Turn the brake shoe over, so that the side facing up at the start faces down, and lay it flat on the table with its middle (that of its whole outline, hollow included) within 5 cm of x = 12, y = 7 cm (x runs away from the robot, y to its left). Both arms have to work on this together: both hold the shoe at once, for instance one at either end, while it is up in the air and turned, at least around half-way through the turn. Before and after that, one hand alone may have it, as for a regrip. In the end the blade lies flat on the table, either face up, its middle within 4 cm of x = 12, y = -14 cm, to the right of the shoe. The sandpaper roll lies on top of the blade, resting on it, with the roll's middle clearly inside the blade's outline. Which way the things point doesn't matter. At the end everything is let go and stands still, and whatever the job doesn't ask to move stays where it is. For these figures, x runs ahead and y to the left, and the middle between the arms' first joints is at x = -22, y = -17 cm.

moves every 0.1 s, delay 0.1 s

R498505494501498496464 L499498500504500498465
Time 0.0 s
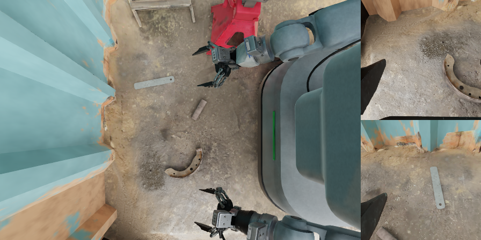C587 R507710303419557488485499599102e649634329 L509712193422562508513504599101e651632173

R495510489502496492464 L498496499508500496465
R487517476505492485474 L493488497516499493473
R483526466507488478492 L490484496524499490492e486505477
R476525459507487477500e349519620 L486479492526498490500e480507471
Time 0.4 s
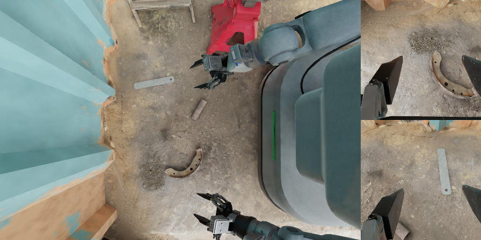C587 R506720295437576485476499597067e633641337 L509709194429566524511477597066e648634169

R477530461509484475500 L488481491526499489500
R492543459511482475500e302480584 L489483492527499488500
R499553465515481475500e315477544 L488484490527498488500e470497453
R505554467514481486500e367485510 L488484490527498488500e464476429
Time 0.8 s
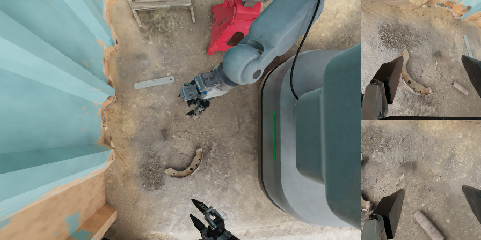C587 R500725274454585475462507592066e594648359 L505702194439563547504443582066e640636159

R506546459509482498500e418498487 L493489490526499486500
R511536446501485505500 L493491491526499486500
R518530435496487505500 L492490493527499486500e452464444
R517529437495487505500 L494493492524499487500e451463450
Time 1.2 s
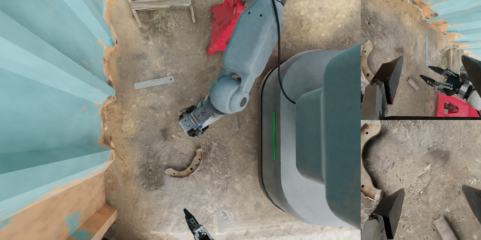C587 R502741254462588472442501581066e562648355 L501695192448548570489415551066e625627135

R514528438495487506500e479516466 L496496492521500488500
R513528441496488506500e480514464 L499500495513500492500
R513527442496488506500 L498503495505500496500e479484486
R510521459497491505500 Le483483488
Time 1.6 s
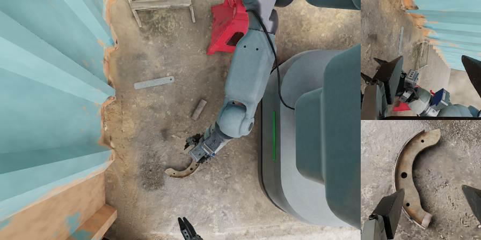C587 R508752225460581456426500568066e556655341 L499692191453535581477406526066e609616121

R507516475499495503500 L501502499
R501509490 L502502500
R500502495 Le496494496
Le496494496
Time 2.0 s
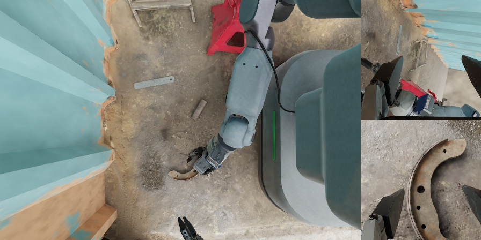C587 R510756218460579454424499564066e554658334 L499692190453535581477406526066e606612119

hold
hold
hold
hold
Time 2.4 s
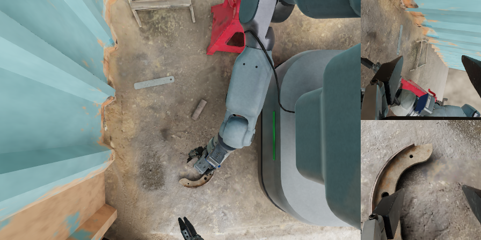C587 R510756218460579454424499564066e554658334 L499693190454535581476407527066e605611118

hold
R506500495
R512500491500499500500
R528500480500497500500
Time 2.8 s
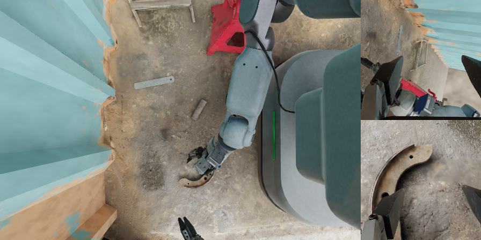C587 R510755218460579454423499564066e555659333 L499693190453535581476407527066e605611118

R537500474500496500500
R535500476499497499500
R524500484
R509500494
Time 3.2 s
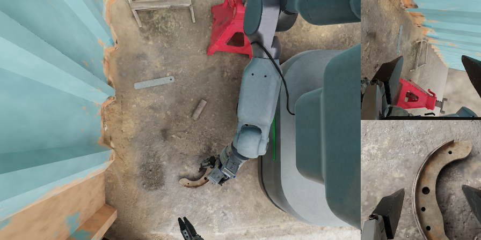C587 R522756209462579452421499561066e558661329 L499693190453535581476407527066e605611118

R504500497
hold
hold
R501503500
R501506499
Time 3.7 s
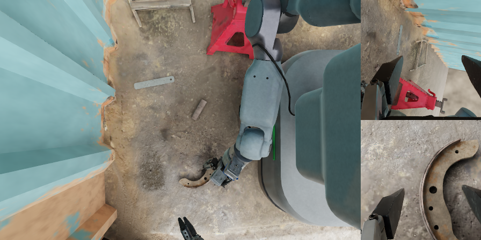C587 R523756208462579452421499561066e558662327 L499693190453535581476407527066e605611118

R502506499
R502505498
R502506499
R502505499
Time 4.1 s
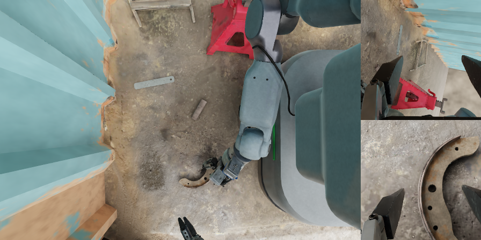C587 R523758208461579452421499562066e559662327 L499693190453535581476407527066e605611118

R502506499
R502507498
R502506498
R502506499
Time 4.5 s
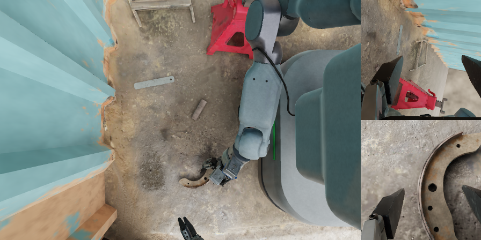C587 R523760208461579452421499562066e559663326 L499693190453535581476407527066e605611118

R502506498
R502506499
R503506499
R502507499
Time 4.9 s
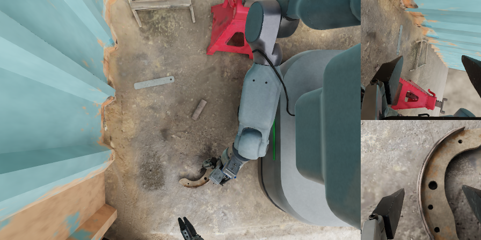C587 R523763208461579452421499562066e559663325 L499693190453535581476407527066e605611118

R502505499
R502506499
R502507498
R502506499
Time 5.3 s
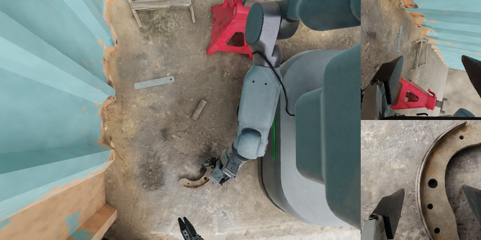C587 R523765208461579452421499562066e559663324 L499693190453535581476407527066e605611118

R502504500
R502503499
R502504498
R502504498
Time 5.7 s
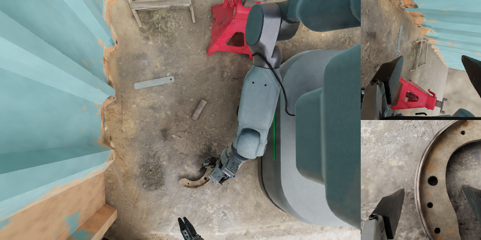C587 R523767208461579452421499562066e559663323 L499693190453535581476407527066e605611118

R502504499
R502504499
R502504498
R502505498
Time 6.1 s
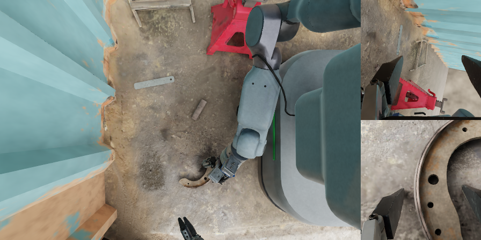C587 R523768208461579452421499562066e559664322 L499693190453535581476407527066e605611118

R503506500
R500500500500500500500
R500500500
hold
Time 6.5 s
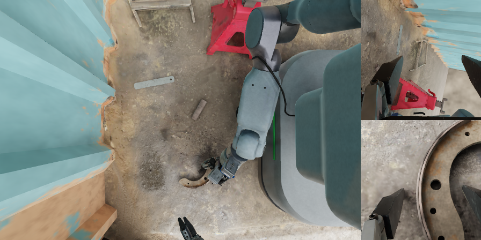C587 R523768207461578451421499562066e559664322 L499693190453535581476407527066e605611118

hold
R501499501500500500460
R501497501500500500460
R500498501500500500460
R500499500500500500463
